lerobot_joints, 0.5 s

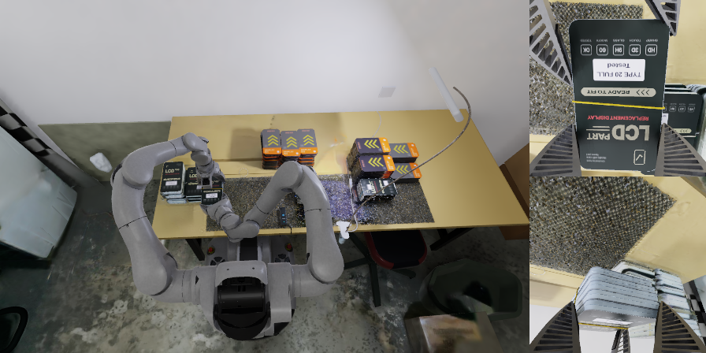R joints 20 1 -138 -125 -56 -40 62, 466 160 149, 69 36 -62, -47 88 -1, 108. L joints -34 26 144 -83 7 -35 -38, 568 167 147, 16 0 -99, -5 100 0, 109. Camera -170 -43 1379, 53 -3 -85, -5 -100 1
{"right_j1.pos": 19.7, "right_j2.pos": 1.2, "right_j3.pos": -138.3, "right_j4.pos": -124.7, "right_j5.pos": -55.5, "right_j6.pos": -40.0, "right_j7.pos": 61.6, "right_grip.pos": 90, "left_j1.pos": -34.0, "left_j2.pos": 25.5, "left_j3.pos": 143.8, "left_j4.pos": -83.5, "left_j5.pos": 7.1, "left_j6.pos": -35.2, "left_j7.pos": -38.5, "left_grip.pos": 91}

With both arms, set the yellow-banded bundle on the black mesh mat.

{"right_j1.pos": 22.4, "right_j2.pos": 2.4, "right_j3.pos": -143.2, "right_j4.pos": -130.9, "right_j5.pos": -57.3, "right_j6.pos": -47.7, "right_j7.pos": 62.9, "right_grip.pos": 85, "left_j1.pos": -35.3, "left_j2.pos": 24.5, "left_j3.pos": 143.1, "left_j4.pos": -89.6, "left_j5.pos": 4.5, "left_j6.pos": -29.9, "left_j7.pos": -40.9, "left_grip.pos": 58}
